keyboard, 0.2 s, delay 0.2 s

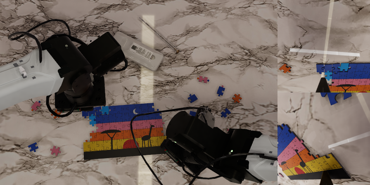R 82 843 154, -44 88 20, 69 47 -55, 0. L -106 812 246, 1 100 1, 100 -1 9, 0. Camera 859, 2 95 32, 100 -2 0

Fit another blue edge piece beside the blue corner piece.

-
